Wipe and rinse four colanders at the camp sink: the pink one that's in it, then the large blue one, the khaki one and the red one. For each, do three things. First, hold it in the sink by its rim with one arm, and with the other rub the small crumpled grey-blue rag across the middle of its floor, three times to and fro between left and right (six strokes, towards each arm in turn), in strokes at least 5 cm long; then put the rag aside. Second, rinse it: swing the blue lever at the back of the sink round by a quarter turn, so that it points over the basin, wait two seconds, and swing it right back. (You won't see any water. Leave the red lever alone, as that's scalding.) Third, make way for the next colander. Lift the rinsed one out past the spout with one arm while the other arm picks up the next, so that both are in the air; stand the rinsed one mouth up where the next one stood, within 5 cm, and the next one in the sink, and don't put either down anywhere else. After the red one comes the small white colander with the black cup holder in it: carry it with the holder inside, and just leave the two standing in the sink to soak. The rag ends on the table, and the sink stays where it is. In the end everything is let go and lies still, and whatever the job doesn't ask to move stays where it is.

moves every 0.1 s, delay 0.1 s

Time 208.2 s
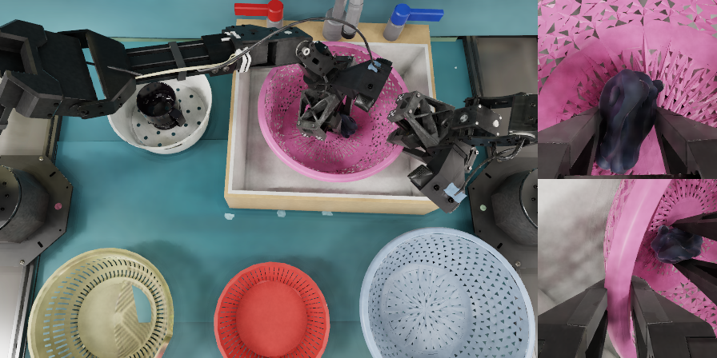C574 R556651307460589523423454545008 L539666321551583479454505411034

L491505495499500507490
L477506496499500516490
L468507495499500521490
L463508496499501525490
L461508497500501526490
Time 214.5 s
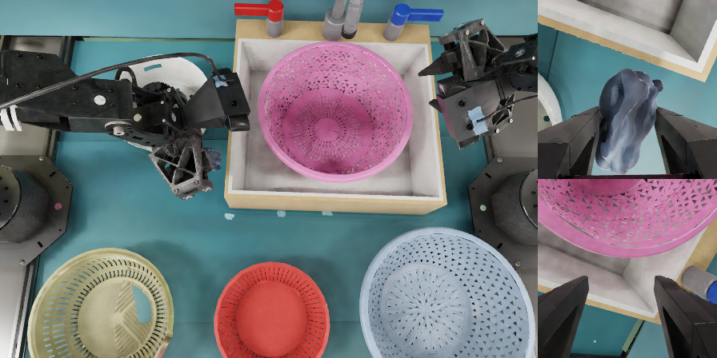C574 R566633326464585539462449577043 L474647295526596509536499407034

R503491540499521507500 L482532486501491499490
R504492540498521507500 L486534486501491500490
R504492541498520507500 L490537488501492500490
R505492541498520507500 L491541489501493501490
R503493528499513505500 L494530493500497501490
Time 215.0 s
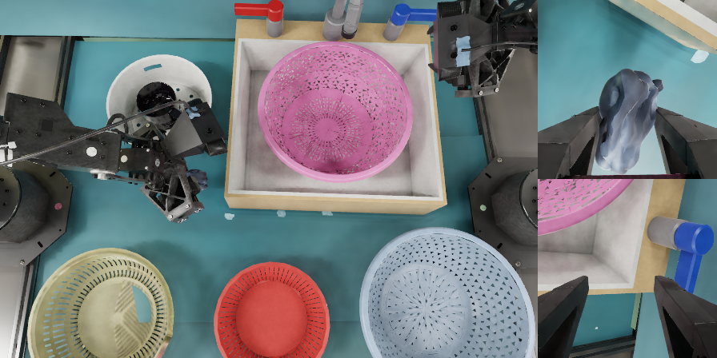C574 R569632341469583546490449586043 L469659291527595513549498413034

R502494525500512505500 L496528497
R502494525500512505500 L497529498
R503494527499512505500 L496530499
R502495519500508503500 L496521499
R501496516500507503500 L496512499
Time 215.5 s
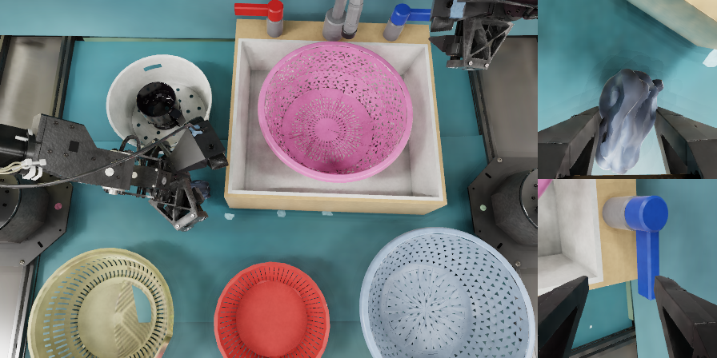C574 R571631352474583549512452587043 L469670290527595513550498413034

R500496514500506503500 L496508499
R501496516500506503500 L497506499
R500496514501505503500 L496506499
R500496512501505503500 L496506499
R500496512501504503500 L497505499
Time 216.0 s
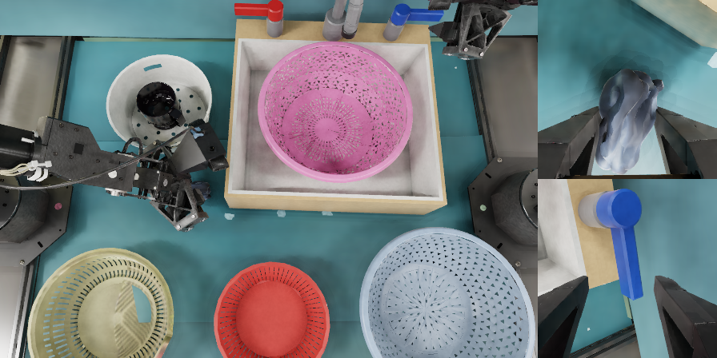C574 R572631356475583551521454586043 L468671290526596514550499414034

R500496512500504502500 L499503499
R500495512500504502500 L499502500
R499495509501503502500 L500500500500499500523
R499495505 L500500499500499500523
R498496504 L499500500500500501519
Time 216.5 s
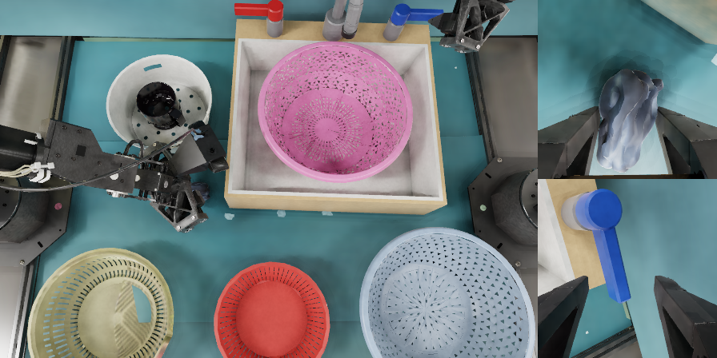C574 R572631359476582551526455585043 L468672289526596514551499414052

R499496504
R499496504
R499496503
R499496502
R499497502
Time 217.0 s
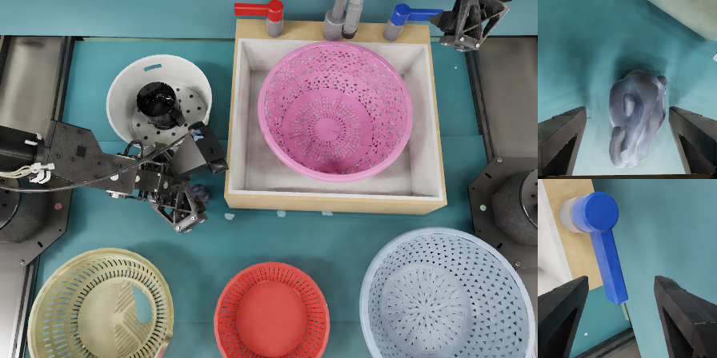C574 R572630359475582552526454585043 L468672289525596514551499414055

R500498502
hold
hold
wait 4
L498487498
L494475497
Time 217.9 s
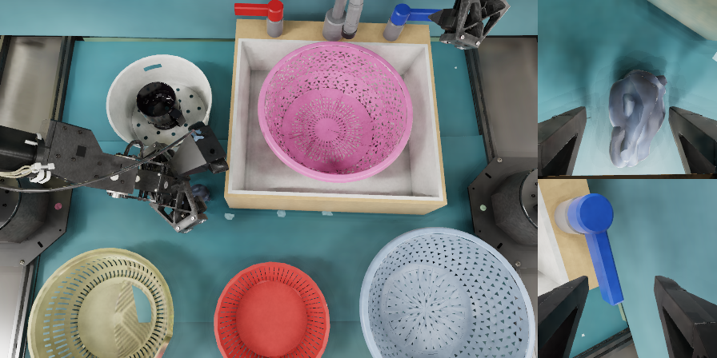C574 R572630360475582552527454585043 L467672289524596514550500414055

L499463493502505498500
L506458490503512497500
L514462487505518497494
L518467488505519497494
L521472487505521497493
